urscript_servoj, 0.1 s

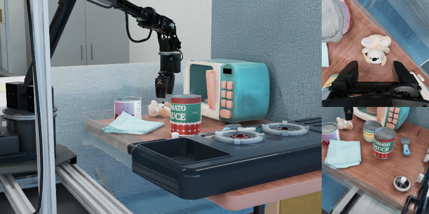R joints 25 30 -12 2 71 67, 368 177 64, 0 2 -100, 68 73 1, 51. Camera -168 -903 245, 43 89 -18, 90 -44 0
servoj([0.4371, 0.5284, -0.2122, 0.0326, 1.2344, 1.1657])
rq_move(0)

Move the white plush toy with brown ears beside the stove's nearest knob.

servoj([0.4363, 0.5465, -0.2186, 0.0208, 1.2343, 1.1971])
